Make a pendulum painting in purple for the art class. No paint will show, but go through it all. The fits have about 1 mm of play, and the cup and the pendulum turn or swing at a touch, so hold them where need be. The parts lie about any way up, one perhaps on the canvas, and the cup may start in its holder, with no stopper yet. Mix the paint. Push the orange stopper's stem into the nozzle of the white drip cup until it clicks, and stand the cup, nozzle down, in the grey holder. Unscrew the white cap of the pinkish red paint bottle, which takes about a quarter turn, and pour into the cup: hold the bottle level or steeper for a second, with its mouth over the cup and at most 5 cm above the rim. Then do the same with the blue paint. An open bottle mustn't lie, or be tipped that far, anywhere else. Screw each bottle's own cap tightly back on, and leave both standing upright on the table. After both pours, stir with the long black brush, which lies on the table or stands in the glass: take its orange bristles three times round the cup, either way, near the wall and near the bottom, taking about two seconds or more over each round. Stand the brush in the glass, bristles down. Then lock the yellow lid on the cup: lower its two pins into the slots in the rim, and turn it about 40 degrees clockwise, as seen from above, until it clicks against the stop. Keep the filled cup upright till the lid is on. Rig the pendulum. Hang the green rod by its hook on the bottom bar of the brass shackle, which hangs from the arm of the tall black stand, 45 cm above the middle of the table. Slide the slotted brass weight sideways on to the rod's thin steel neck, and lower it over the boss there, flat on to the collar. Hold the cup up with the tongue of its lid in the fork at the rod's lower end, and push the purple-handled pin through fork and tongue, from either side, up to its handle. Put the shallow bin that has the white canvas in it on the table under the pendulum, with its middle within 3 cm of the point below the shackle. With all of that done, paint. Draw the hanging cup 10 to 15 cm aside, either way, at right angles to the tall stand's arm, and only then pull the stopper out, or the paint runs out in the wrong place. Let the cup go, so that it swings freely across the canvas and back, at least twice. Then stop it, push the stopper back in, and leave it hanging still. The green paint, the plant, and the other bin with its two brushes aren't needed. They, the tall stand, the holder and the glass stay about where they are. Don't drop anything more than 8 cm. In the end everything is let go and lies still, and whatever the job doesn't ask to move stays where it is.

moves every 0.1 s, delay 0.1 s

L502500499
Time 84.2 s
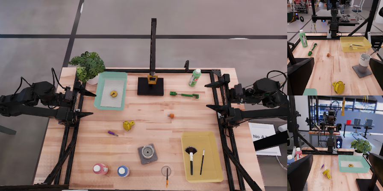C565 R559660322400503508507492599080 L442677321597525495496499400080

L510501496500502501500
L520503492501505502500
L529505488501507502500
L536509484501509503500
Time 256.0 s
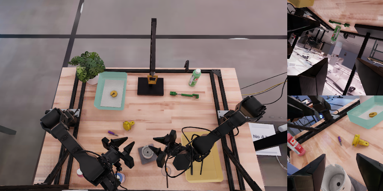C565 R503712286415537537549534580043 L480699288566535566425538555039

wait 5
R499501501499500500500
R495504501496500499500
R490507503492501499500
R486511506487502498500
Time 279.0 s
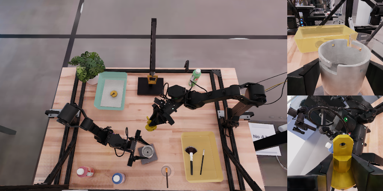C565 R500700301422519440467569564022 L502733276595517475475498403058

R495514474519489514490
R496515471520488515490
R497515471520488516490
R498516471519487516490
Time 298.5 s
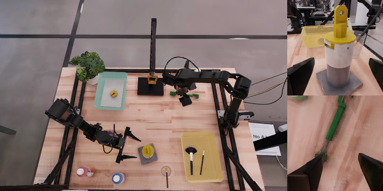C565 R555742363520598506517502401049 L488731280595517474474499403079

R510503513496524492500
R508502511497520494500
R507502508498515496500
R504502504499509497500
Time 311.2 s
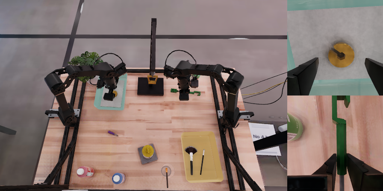C565 R562745367528596494486498401013 L448748371495600499514501599067

L499506500
L500505500
L500505500
L500503500
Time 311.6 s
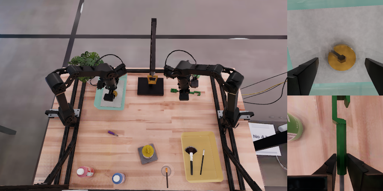C565 R562745367528596494486498401013 L448750372495600499514501599067

L499503500
L499503500
L500504500
L500505499
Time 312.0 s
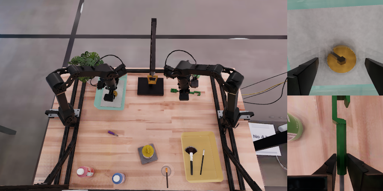C565 R562745367528596494486498401013 L448751372495600499514501599067

L500505500
L499505500
L499504500
L499504500
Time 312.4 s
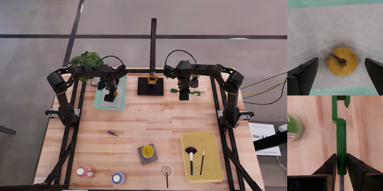C565 R562745367528596494486498401013 L448753372495600499514501599067

L500503500
L500502500
hold
hold
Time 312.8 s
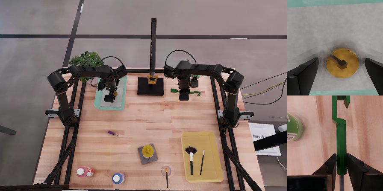C565 R562745367528596494486498401013 L448754372495600499514501599067

hold
L500501500500500500464
L500501500500500500464
L500500500500500500476
L500500500500500500488
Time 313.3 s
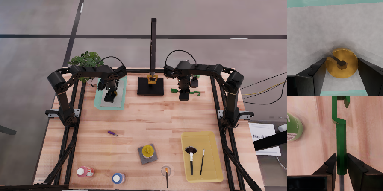C565 R562745367528596494486498401013 L448754372495600499514501599044

L500500500500500500488
L500500500500500500488
L500494500
L500488499
L500484500
L500484500
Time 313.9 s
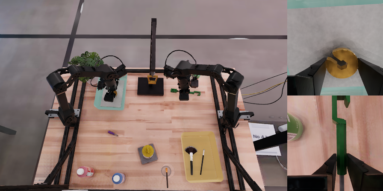C565 R562745367528596494486498401013 L448750372495600499514501599044

L500484501
L501484500
L501490501
L500491500
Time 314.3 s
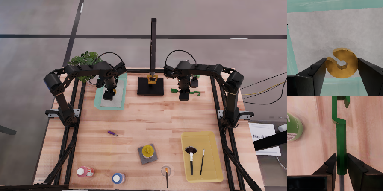C565 R562745367528596494486498401013 L448745372495600499514502599044

L501487500
L501484500
L500484500
L500484500
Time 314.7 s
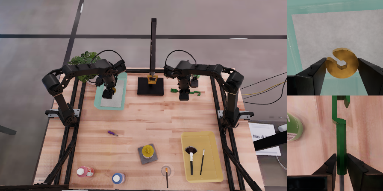C565 R562745367528596494486498401013 L448740371494600499514502599044

L501484501
L500490500
L500497500
hold
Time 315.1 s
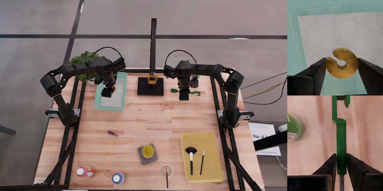C565 R562745367528596494486498401013 L448736372495600499514502599044

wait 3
L501499499501501500490
L504498498501506500490
L507499494500513500490
L510498491500519500490
L512498488500524500490
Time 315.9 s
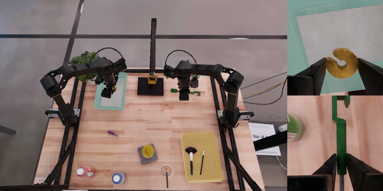C565 R562745367528596494486498401013 L451735369495600501529501596044

L514497485500528500490
L515497483500532500490
L515497481500535500490
L515496480501536500490
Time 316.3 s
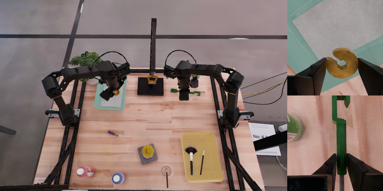C565 R562745367528596494486498401013 L456734362497600502566501575044

L515496479501536501490
L515496479501537501490
L514496479501536500490
L512497479501533500490
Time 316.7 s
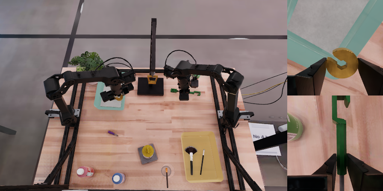C565 R562745367528596494486498401013 L462733353498600503594501533044

L511497481501530500490
L509497484501527500490
L507497486501522501490
L505499489501516501490
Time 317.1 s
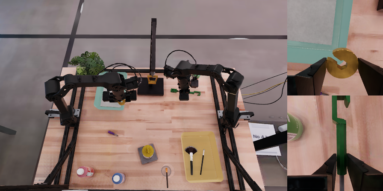C565 R562745367528596494486498401013 L465731346500600504600500495044

L503499494500509500490
L501500498500504500490
hold
hold
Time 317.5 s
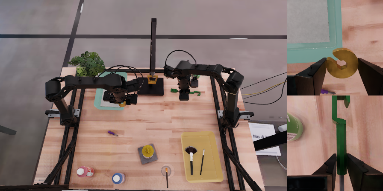C565 R562745367528596494486498401013 L466731344500600504599500487044

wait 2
L500501499500501500490
L503502497500506500490
L506503495500512501490
L510504492500518500490
L512506489500522500490
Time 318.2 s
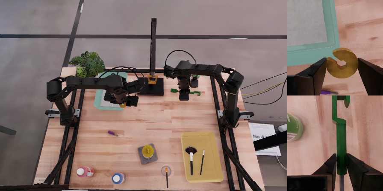C565 R562745367528596494486498401013 L467733342500600504596501474044

L513508486500526500490
L515508484500529500490
L516509483500532500490
L517510482500534500490
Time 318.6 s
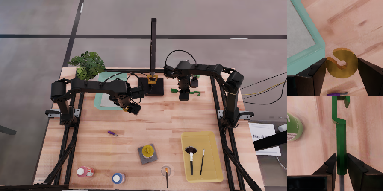C565 R562745367528596494486498401013 L472736336501600503579501439044

L516511481500535500490
L515511479500535499490
L514511479501534499490
L513511479501533499490
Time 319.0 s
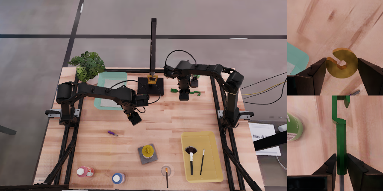C565 R562745367528596494486498401013 L477741328503600502541500409044

L512510480501531500490
L510510482500528500490
L509509484500525500490
L507507487500520499490
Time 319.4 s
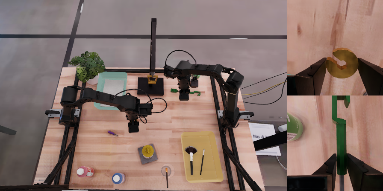C565 R562745367528596494486498401013 L480746321503600500503500400044

L505505489500515499490
L503503493500509500490
L501502497500504500490
hold
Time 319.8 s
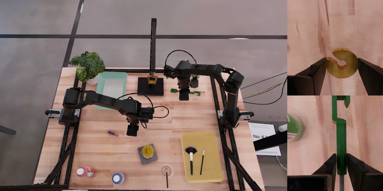C565 R562745367528596494486498401013 L481747319504600499488500401044

hold
hold
hold
L500505500
L500511501
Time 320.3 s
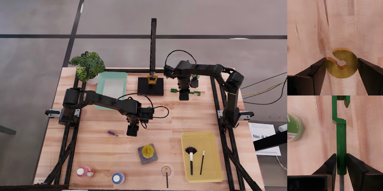C565 R562745367528596494486498401013 L482748319505600499488500401044

L500515500
L500515500
L500515500
L500513500
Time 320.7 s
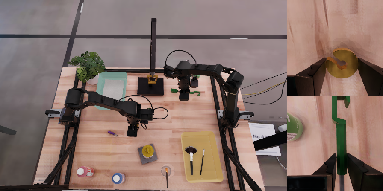C565 R562745367528596494486498401013 L481753319505600499488500401044

L500509500
L500504500500500501523
L500501500500500501523
L501500500500500500518
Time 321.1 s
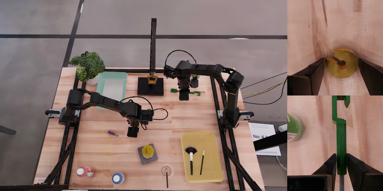C565 R562745367528596494486498401013 L481755319504600499488500401063

hold
hold
hold
hold
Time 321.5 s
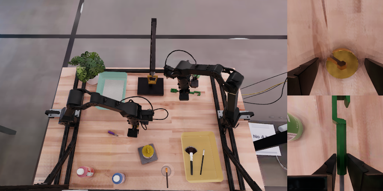C565 R562745367528596494486498401013 L482756319504600499488500401066

L499495500
L498489500
L500484499
L501486500
L500487500
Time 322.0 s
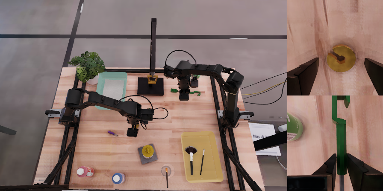C565 R562745367528596494486498401013 L481751319504600499488500401066

L500486500
L500484500
L500487500
L500493500
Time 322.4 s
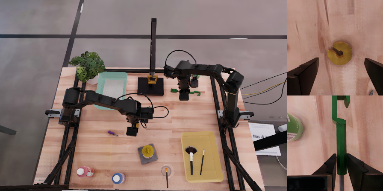C565 R562745367528596494486498401013 L481746319504600499488500401066

L501498500
hold
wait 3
L499501499502495494500
L498502497504490489500
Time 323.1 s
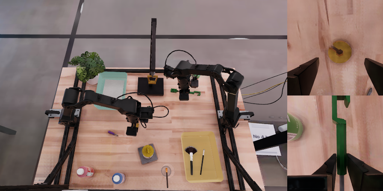C565 R562745367528596494486498401013 L481745318506600499489500401066

L498502496505487486500
L498502497505487486500
L498502497505487486500
L497502497505487486500
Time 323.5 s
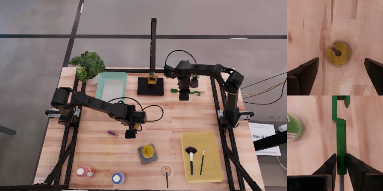C565 R562745367528596494486498401013 L480747317525596510508508401066

L498502497506488486500
L497502498506488486500
L497501497505488486500
L497501498505487486500
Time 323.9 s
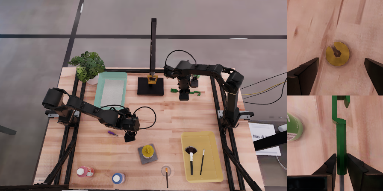C565 R562745367528596494486498401013 L479748315540589523526512404066

L497502497505487486500
L498502497505488486500
L498501499503492491500
L498501498503493492500
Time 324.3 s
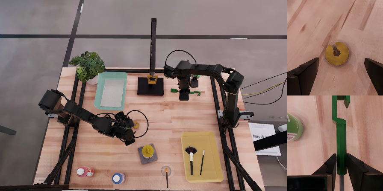C565 R562745367528596494486498401013 L479748315551578535543512411066

L498501499503492491500
L498501498503492491500
L498501499503492492500
L497502498504492492500
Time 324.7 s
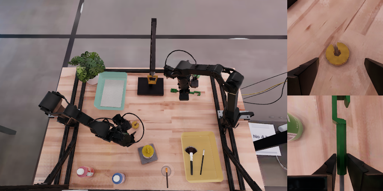C565 R562745367528596494486498401013 L478749314556569545554510417066

L497501498504492491500
L497501498503492490500
L497501499503491490500
L497502498503492491500
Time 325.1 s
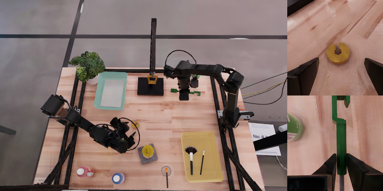C565 R562745367528596494486498401013 L477749313559560554563506423066

L498501498504492491500
L498500498504491490500
L499500498503491490500
L499501499502495495500
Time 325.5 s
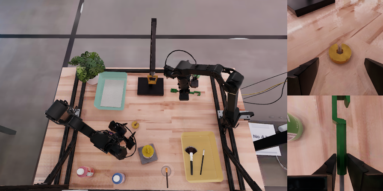C565 R562745367528596494486498401013 L477750312559549564573500432066

hold
hold
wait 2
L502502503
L505503506
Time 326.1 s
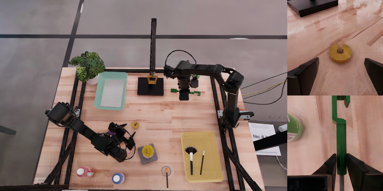C565 R562745367528596494486498401013 L477750313559548565574501432066

L504503504
L503504503499500500500
L504504504
L503503504
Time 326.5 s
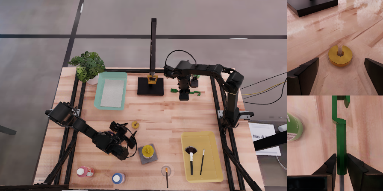C565 R562745367528596494486498401013 L479751315559549564574500433066

L503503504
L503504504
L503504504
L503503504
